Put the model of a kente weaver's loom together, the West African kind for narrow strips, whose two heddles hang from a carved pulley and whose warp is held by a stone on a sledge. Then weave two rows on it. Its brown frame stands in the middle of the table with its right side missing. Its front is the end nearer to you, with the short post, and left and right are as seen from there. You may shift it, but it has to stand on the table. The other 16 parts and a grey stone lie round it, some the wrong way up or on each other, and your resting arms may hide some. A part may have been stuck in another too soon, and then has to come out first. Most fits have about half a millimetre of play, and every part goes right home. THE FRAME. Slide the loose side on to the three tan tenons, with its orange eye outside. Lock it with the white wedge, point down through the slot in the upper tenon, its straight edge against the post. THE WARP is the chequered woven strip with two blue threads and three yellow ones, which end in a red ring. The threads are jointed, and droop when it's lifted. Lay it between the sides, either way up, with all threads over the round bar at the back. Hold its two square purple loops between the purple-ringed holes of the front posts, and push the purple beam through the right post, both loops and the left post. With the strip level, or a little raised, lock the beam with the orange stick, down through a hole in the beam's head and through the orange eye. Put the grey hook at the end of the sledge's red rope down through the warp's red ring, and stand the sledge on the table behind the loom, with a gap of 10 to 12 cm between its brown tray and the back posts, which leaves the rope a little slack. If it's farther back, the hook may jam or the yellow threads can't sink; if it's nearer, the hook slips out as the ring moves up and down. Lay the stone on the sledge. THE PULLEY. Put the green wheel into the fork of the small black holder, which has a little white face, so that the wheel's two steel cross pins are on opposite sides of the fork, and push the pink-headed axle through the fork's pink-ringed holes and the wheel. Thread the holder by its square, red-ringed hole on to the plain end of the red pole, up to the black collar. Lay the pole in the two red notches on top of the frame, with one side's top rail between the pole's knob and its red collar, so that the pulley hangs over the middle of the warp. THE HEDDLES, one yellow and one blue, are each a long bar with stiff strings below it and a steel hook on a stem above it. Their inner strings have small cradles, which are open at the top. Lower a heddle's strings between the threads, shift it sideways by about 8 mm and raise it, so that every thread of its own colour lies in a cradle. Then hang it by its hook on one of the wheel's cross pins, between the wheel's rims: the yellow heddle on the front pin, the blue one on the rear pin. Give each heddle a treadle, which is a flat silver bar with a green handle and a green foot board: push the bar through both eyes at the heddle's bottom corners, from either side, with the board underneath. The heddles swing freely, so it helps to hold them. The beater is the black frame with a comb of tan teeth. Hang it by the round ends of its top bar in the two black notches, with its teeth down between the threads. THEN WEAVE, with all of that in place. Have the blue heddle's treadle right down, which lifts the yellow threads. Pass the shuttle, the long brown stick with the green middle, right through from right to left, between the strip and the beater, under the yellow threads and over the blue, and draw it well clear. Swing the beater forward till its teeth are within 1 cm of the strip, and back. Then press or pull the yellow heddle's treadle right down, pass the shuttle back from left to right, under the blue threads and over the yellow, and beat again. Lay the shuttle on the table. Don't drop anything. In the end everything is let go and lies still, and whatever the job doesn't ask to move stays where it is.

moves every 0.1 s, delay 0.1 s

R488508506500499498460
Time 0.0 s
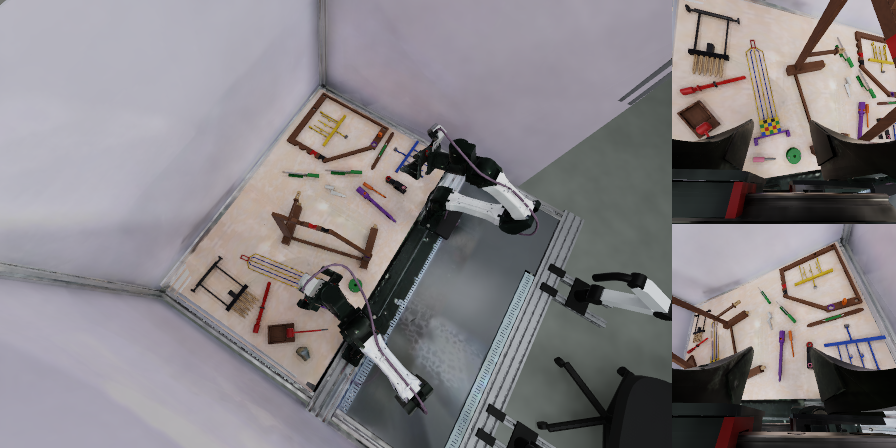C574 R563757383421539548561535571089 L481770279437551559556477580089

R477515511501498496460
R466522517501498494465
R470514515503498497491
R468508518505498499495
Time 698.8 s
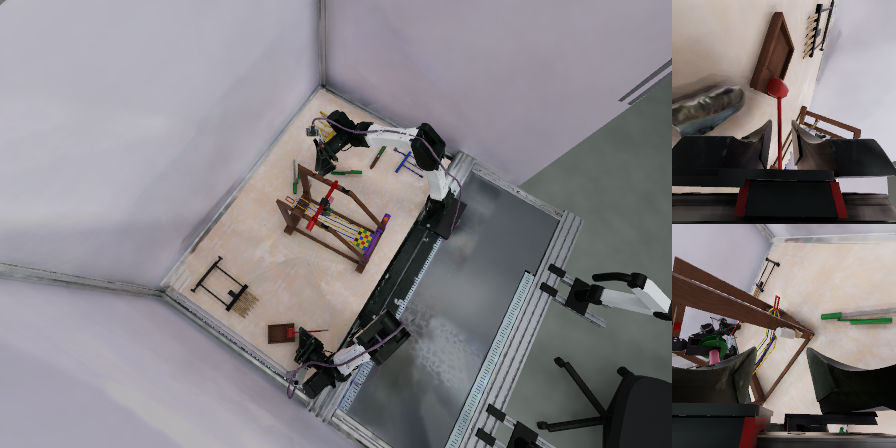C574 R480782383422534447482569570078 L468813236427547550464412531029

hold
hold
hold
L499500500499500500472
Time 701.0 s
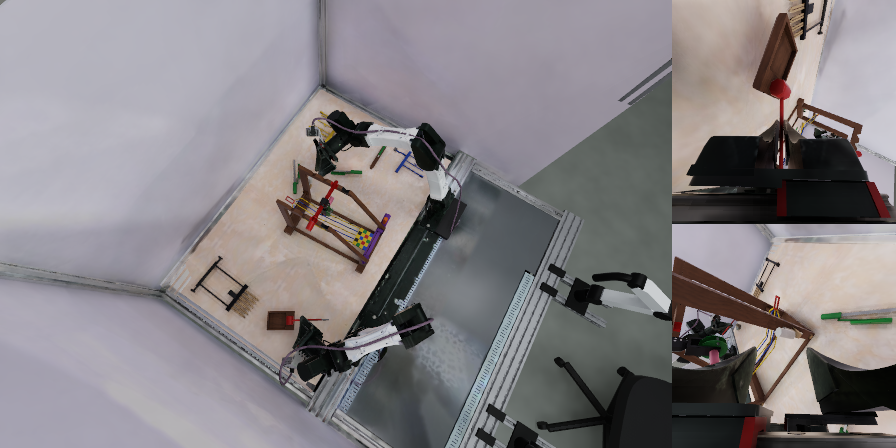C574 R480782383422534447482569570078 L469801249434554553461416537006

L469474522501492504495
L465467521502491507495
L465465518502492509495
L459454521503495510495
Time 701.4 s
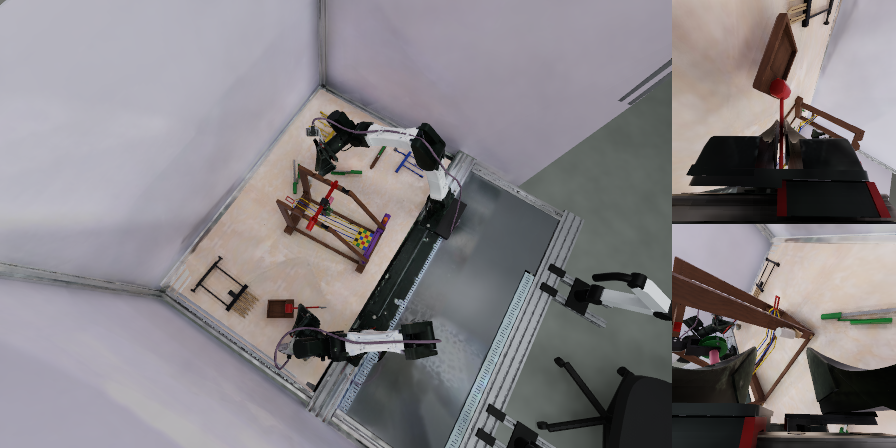C574 R480782383422534447482569570078 L467800259437557553456418537006

L454446522504497510495
L448439526503500509495
L446437530503503509495
L447440532503504508495
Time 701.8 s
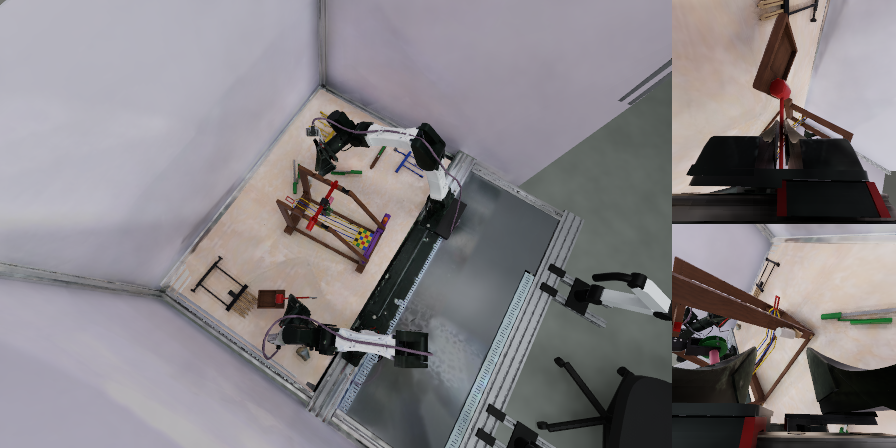C574 R480782383422534447482569570078 L457791267438557554456418536006

L450444534503505506495
L457454535503505504495
L462462534502505503495
L469468528502503503495
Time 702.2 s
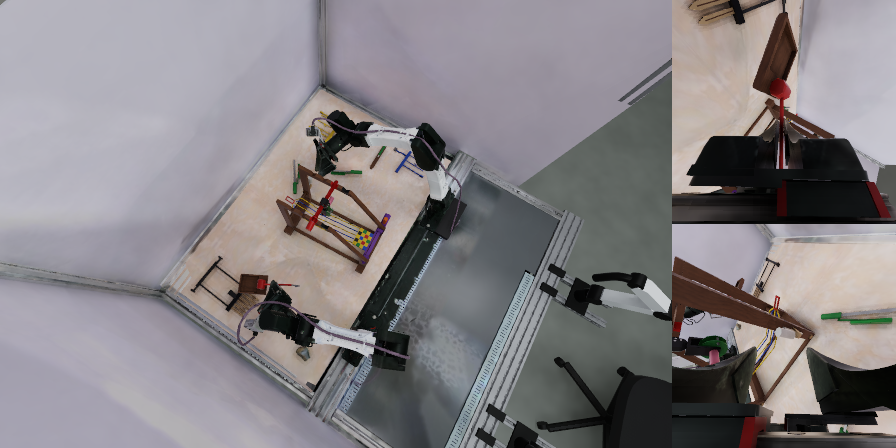C574 R480782383422534447482569570078 L444779278441555559460417538006

L470471529502503503495
L469471532502504503495
L470471531502504503495
L470472535502504503495
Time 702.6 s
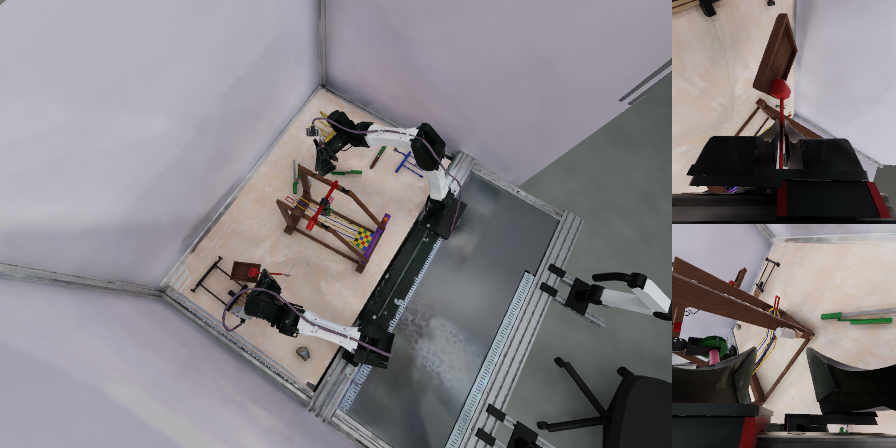C574 R480782383422534447482569570078 L437775287447557563459418540006

L471474536502504503495
L474476534502504504495
L474479537502504504495
L475481538502504503495
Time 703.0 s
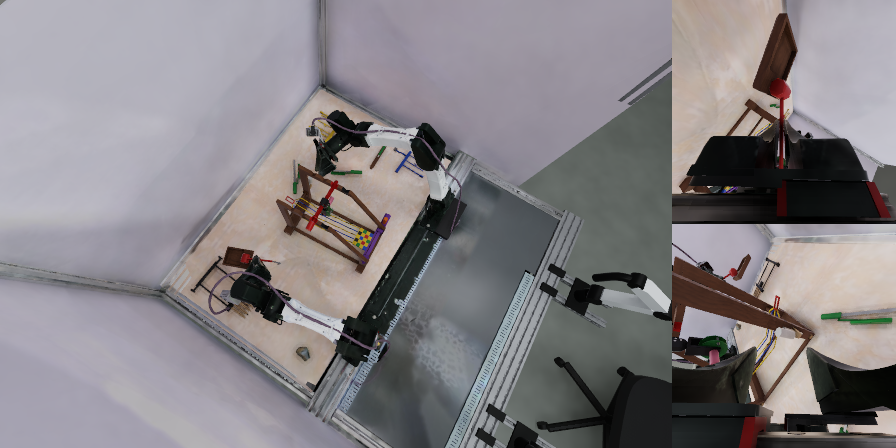C574 R480782383422534447482569570078 L431772297451558565460419542006

L476481537502503503495
L477483540503504503495
L480485541503504503495
L481485538503504503495
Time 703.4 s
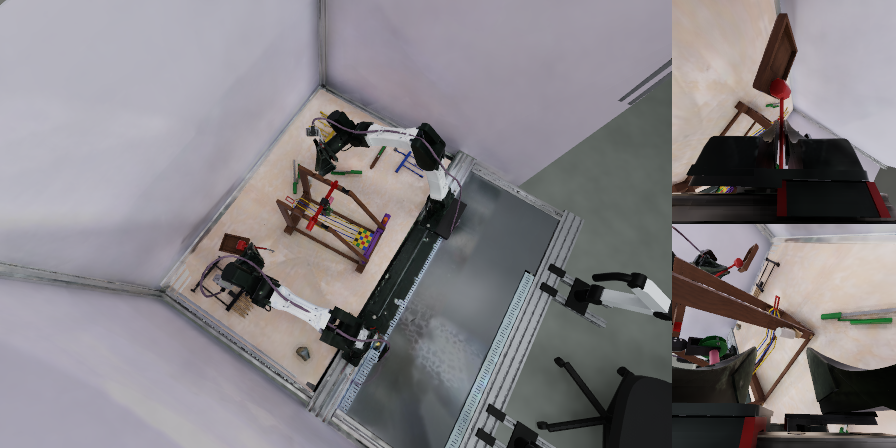C574 R480782383422534447482569570078 L425772309457559568460420545006

L482487541503504503495
L484489542503504503495
L485488539503503504495
L488491541503504503495
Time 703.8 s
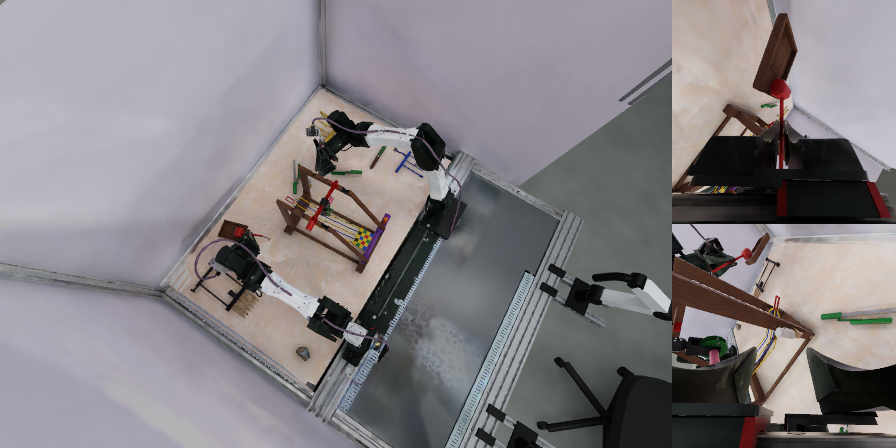C574 R480782383422534447482569570078 L422774322462560570461421547006

L489493542503504503495
L489492539503503503495
L492495541503503503495
L495497542503504503495
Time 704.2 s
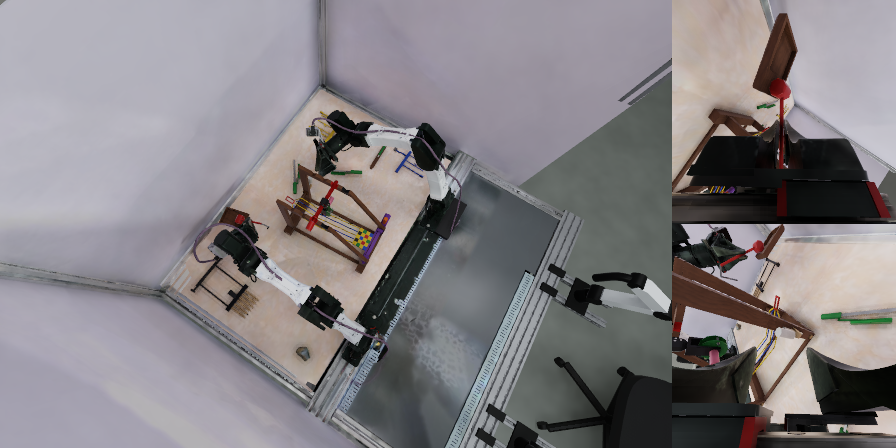C574 R480782383422534447482569570078 L421777334467561572462421549006

L495496539503503503495
L499496540503503503495
L503497540503502503495
L503494536503502503495
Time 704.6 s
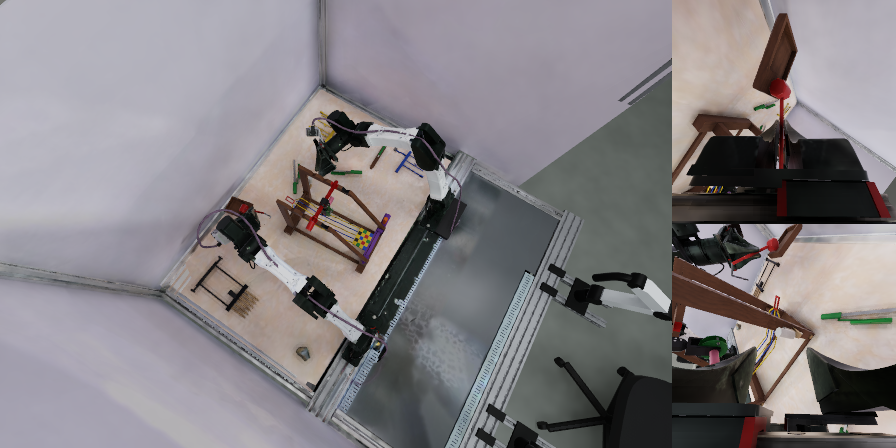C574 R480782383422534447482569570078 L422782346472562573463423552006

L508493537504501504495
L511493536504500504495
L509491531504499505495
L509490530505498505495
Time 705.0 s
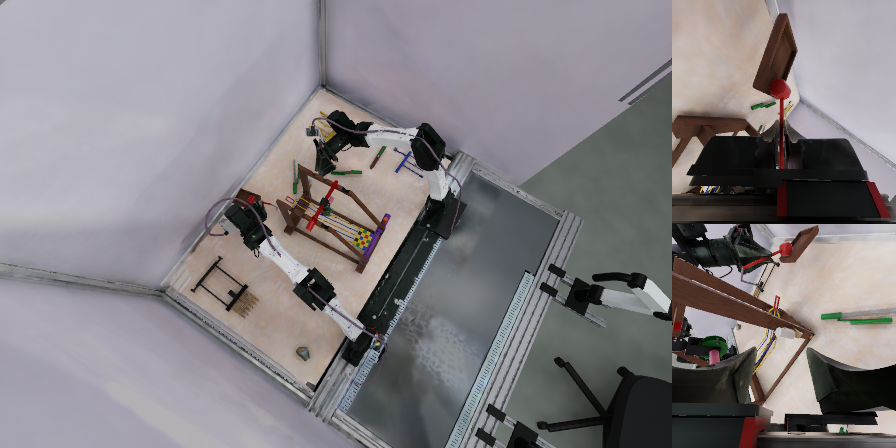C574 R480782383422534447482569570079 L428786355475564573463424554006

L506488526506498506495
L502485523506497507495
L499486519507497507495
L499489515506497506495
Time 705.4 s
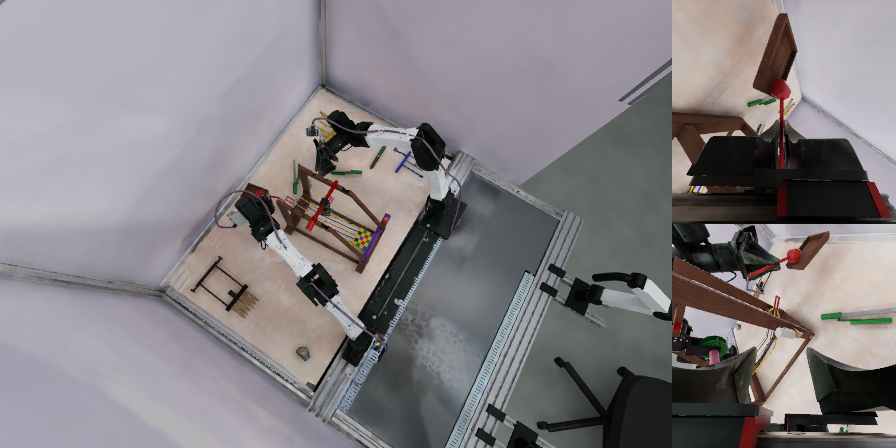C574 R480782383422534447482569570079 L434788362476564573464425555006

L499491512505498505495
L499487510506498506495
L498483511507498507495
L499483511507498506495
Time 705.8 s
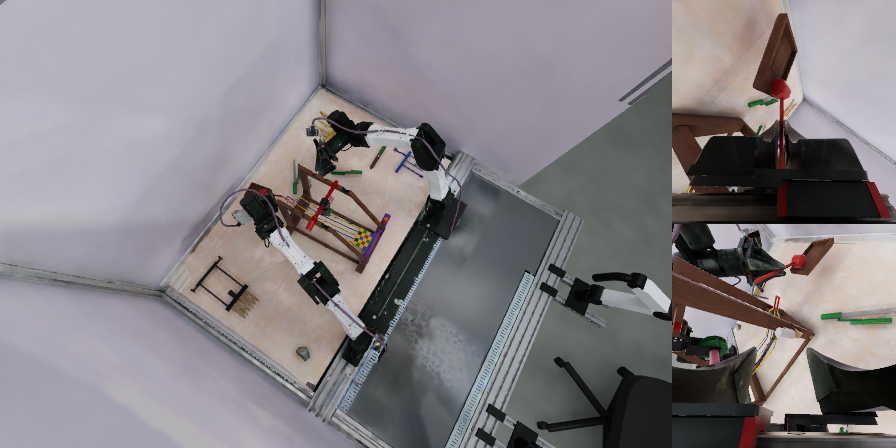C574 R480782383422534447482569570079 L436792364475565572463425555006

L500477511507499507495
L498471512508499508495
L496470510508499508495
L494469508508499507495
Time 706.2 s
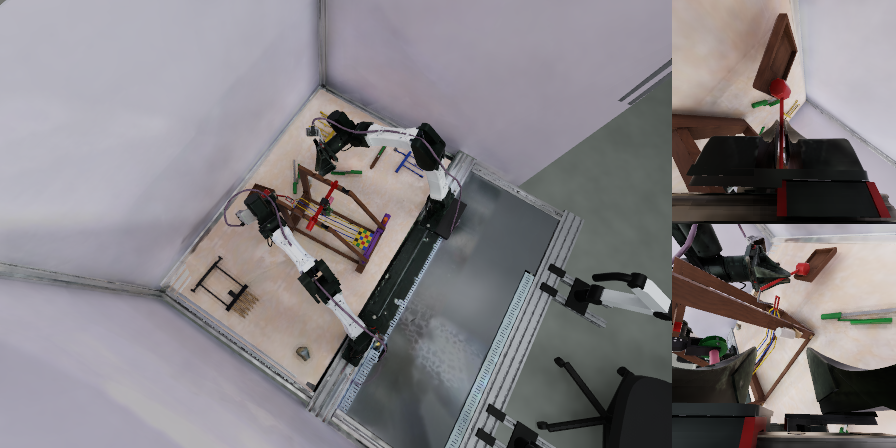C574 R480782383422534447482569570079 L439795365476566571462426556006

L492468507508498507495
L492468506508498507495
L492468506508499507495
L492468506508499507495
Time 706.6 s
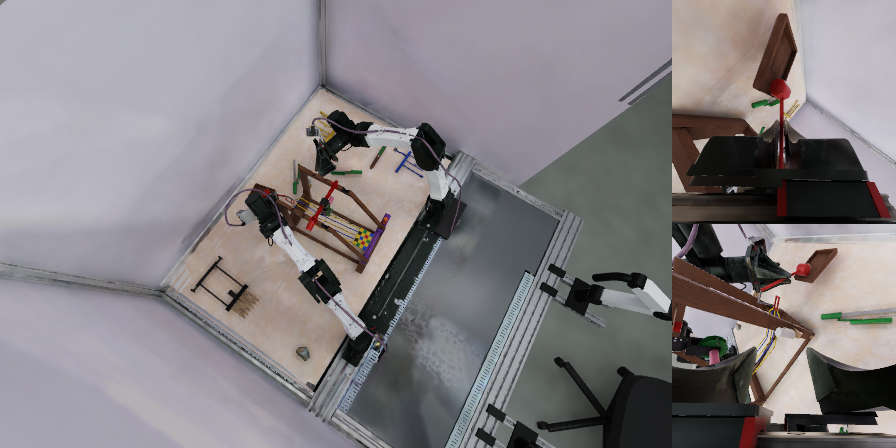C574 R480782383422534447482569570079 L439795365476566571462426556006

L492468506508499507495
L492468506508499507495
L492468506508499507495
L492468506508499507495
L492468506508499507495
L493469506508499507495
L494472504507499506495
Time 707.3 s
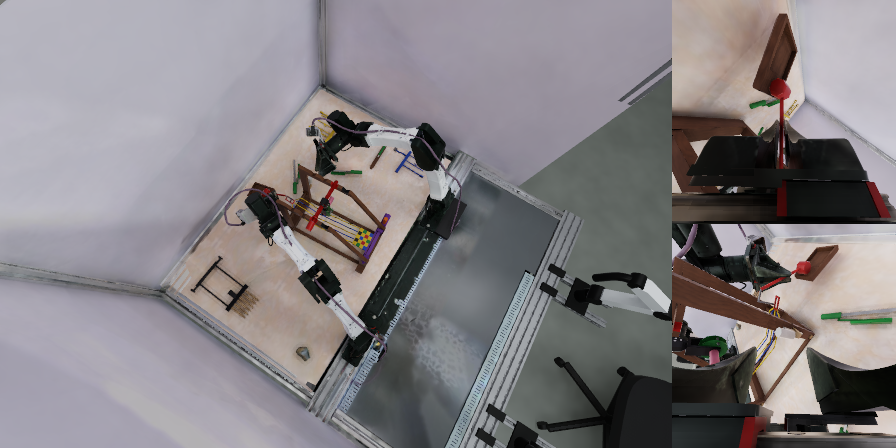C574 R480782383422534447482569570079 L438794366474565572463425555006

L496476503505499505495
L497483501503500503495
L498489500
L499492500
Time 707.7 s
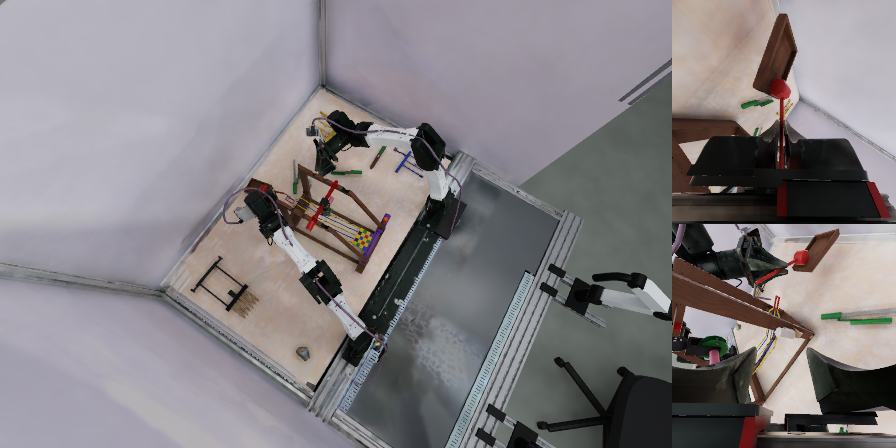C574 R480782383422534447482569570079 L437789367472561574466421551006

L499492500
L499492500
L499492500
L499492500
L499492500
L499492500
L500492501
L500492501
L500492501
L500492500
L499492500
L500492501
L500493501
L500494501
L500494501
L500494501
L500494501
L500494501
L500494501
L500494501
L499494500
L499494500
L500494500
L500494501
L500494501
L500495501
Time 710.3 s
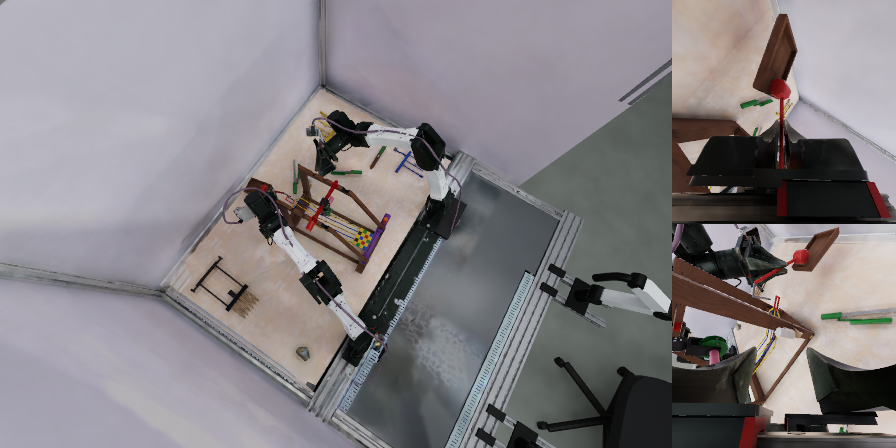C574 R480782383422534447482569570079 L437789367472561574466421551006

L500495501
L501496500
L500496500
L500497500
L500497500
L501497500
L501497500
L501497500
L501497500
L501500500
L500503501
L500507501
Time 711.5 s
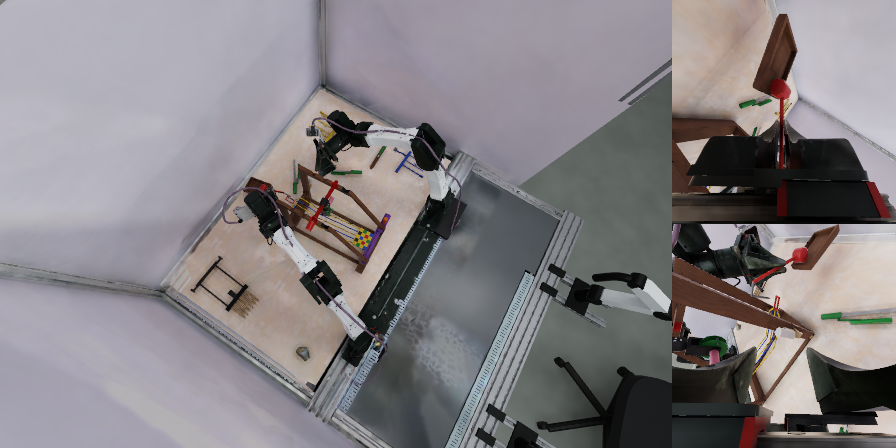C574 R480782383422534447482569570079 L437788367471560575466421551006

L500511501
L500514501
L499517500
L500520500
L500522500
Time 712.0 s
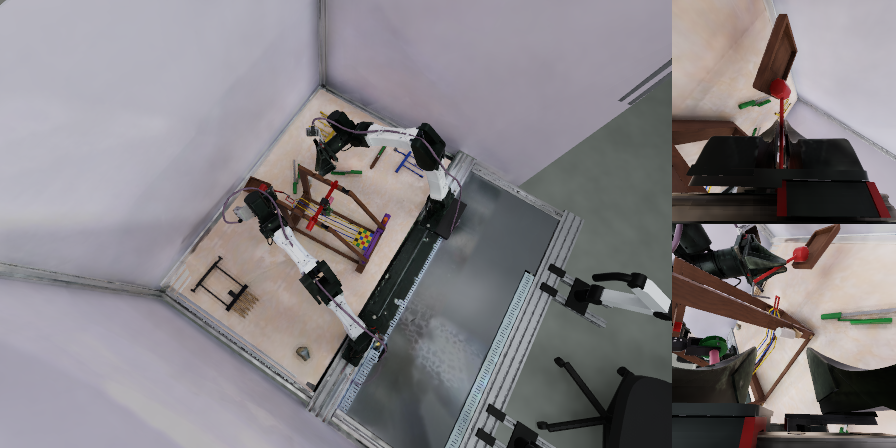C574 R480782383422534447482569570079 L437788367471559575467420550006

L500522501
L500523500
L500522500
L500524500
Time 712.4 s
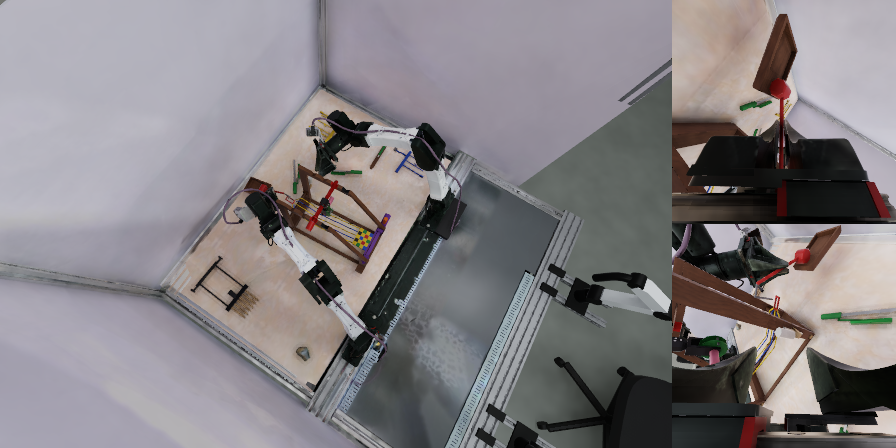C574 R480782383422534447482569570079 L437790367471559576467420550006

L500524500
L500523500
L500523499
L500522499
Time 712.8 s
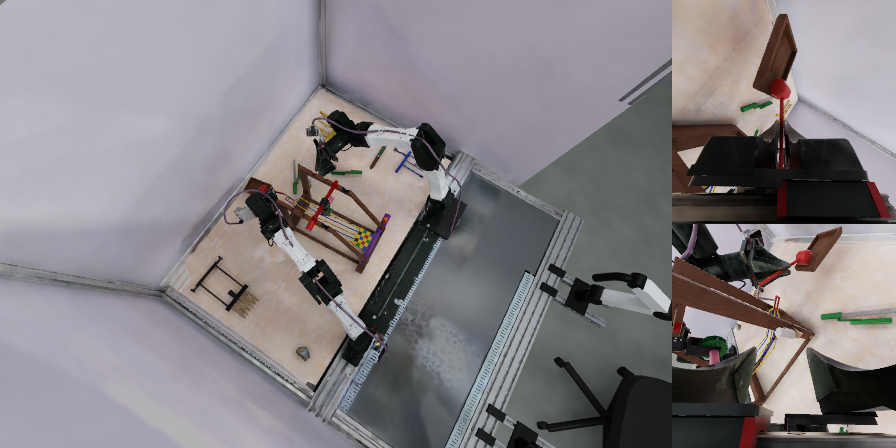C574 R480782383422534447482569570079 L437791367471558576467419549006

L500521499
L501520499
L500516500
L500513501
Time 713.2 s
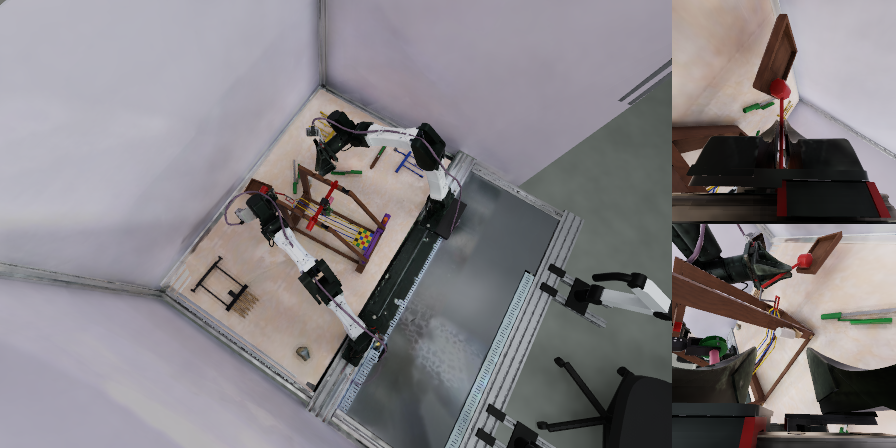C574 R480782383422534447482569570079 L437793367471558576467420549006

L500512501
L500512501
L500513501
L500513500
L500513500
L500513500
L500513500
L500513500
L500513500
L500513500
L500513500
L500513500
L500513500
L500513500
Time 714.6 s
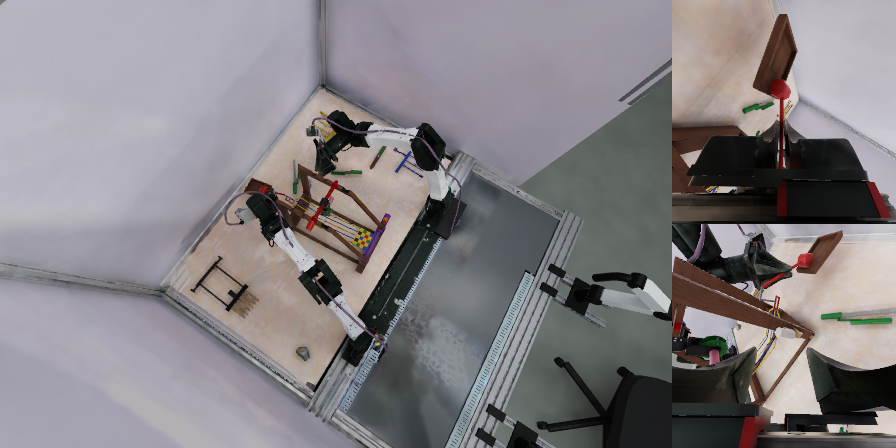C574 R480782383422534447482569570079 L437793367471558576467419549006

L500511500
L501507500
hold
hold
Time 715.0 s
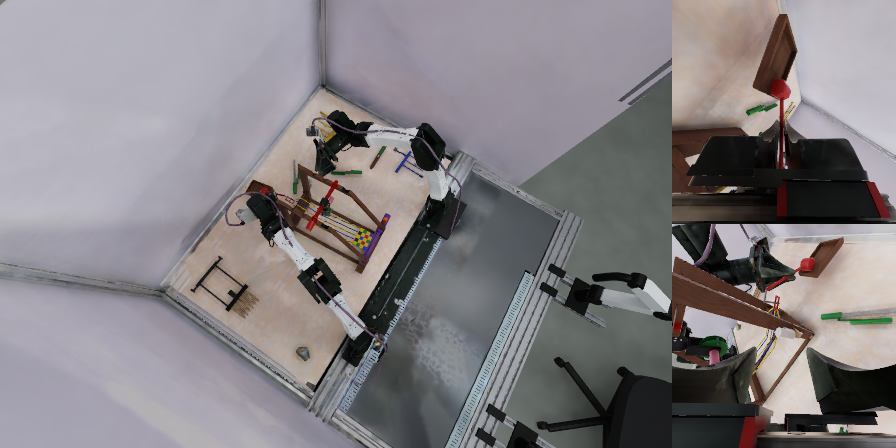C574 R480782383422534447482569570079 L437796367471560575466420550006

hold
L500504500499499499495
L500509500499499498495
L499513500498498496495
L499517500497498495495
L499519500496498493495
L499516500496497491495
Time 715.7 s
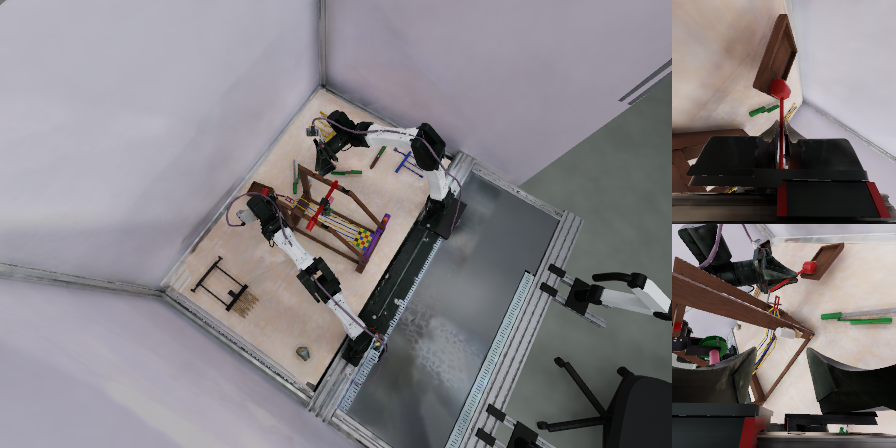C574 R480782383422534447482569570079 L437799367472561574465422552006

L499511500496497490495
L499506500496497489495
L500505500495498488495
L503509498495498487495
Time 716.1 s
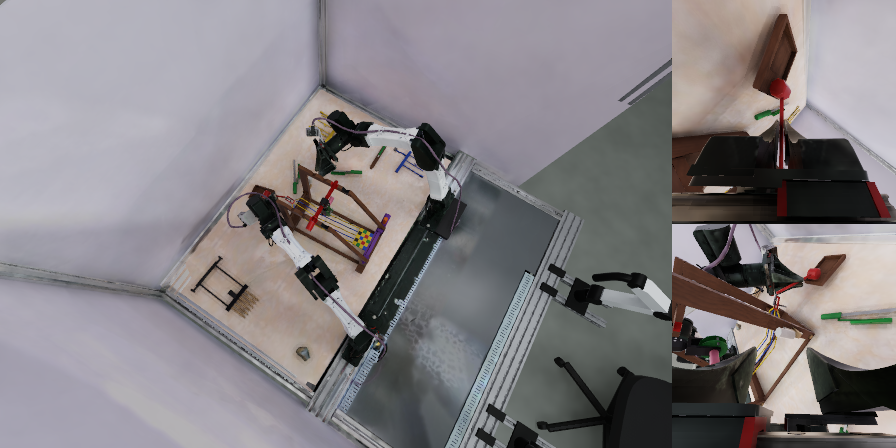C574 R480782383422534447482569570079 L436804368475566571459426554006

L504510496495498487495
L505512493494497487495
L504513493494498487495
L504514493494497487495
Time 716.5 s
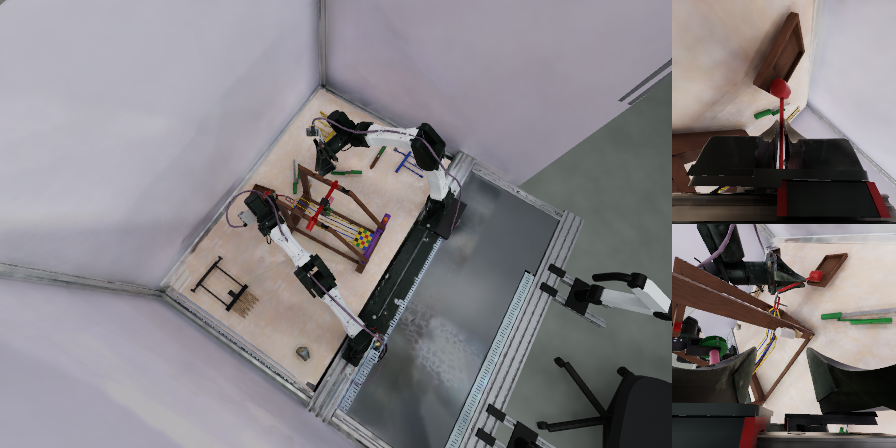C574 R480782383422534447482569570079 L437805369479569569453431555006

L503513493495498489495
L503510492495498491495
L503509493496498493495
L502508493496498494495
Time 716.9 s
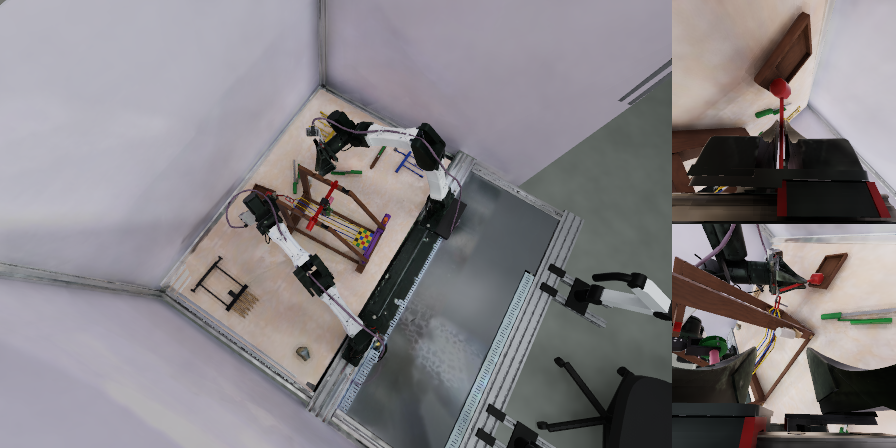C574 R480782383422534447482569570079 L437807369483571568449434556006

L502508493496498495495
L502508493496499495495
L502508493496499495495
L502508493496499495495
L502507493496499495495
L502507493496499495495
L502507494497499495495
L501508494497499495495
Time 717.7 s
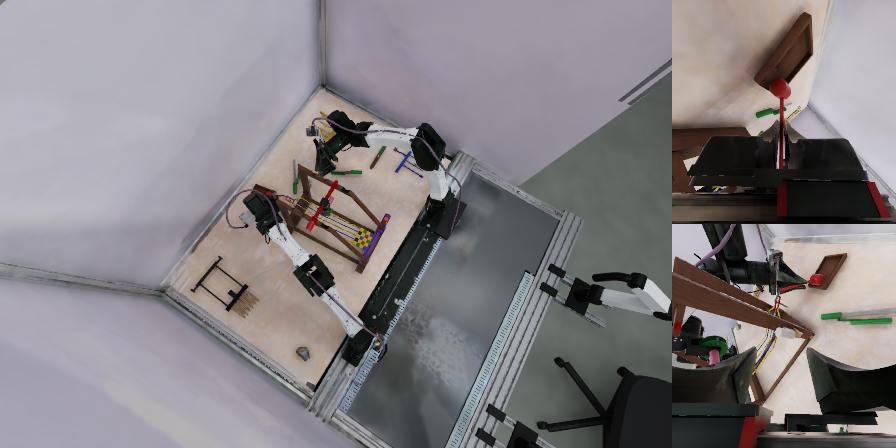C574 R480782383422534447482569570079 L437807368483572567448435556006

L501507494497499495495
L501507494497499495495
L501507494497499495495
L501507494497499495495
L501507494497499496495
L501507494497499496495
L501506494497499497495
